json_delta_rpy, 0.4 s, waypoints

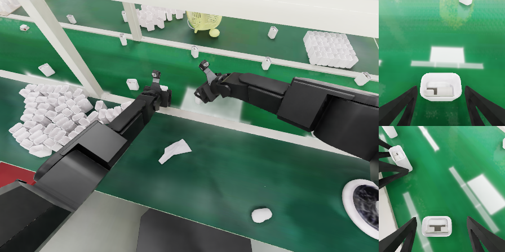R 698 -22 62, 50 52 -69, 74 -67 2, 67. L 717 150 18, 80 -17 -58, -21 -98 0, 66. Base. Camera 218 24 593, 50 1 -87, 1 -100 0

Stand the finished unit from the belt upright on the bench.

{"right": {"position": {"x": 3.9, "y": -0.3, "z": -22.5}, "rotation": {"roll": 0.0, "pitch": 0.4, "yaw": -0.7}, "grip": 0.68}, "left": {"position": {"x": -16.7, "y": -2.5, "z": 33.4}, "rotation": {"roll": -0.2, "pitch": 0.5, "yaw": -0.1}, "grip": 0.67}}
